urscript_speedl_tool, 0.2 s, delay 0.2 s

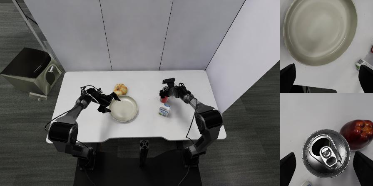R 197 928 598, -16 84 52, 96 0 29, 76. L -150 902 482, 47 87 18, 67 -48 57, 84. Camera 1060, 1 84 54, 100 -2 0

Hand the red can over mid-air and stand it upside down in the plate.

speedl(in_tool([0.000, -0.002, 0.020, 0.00, 0.00, 0.00]), a=5) # right
rq_move(63) # right
speedl(in_tool([0.000, 0.000, 0.000, 0.00, 0.00, 0.00]), a=5) # left
rq_move(37) # left
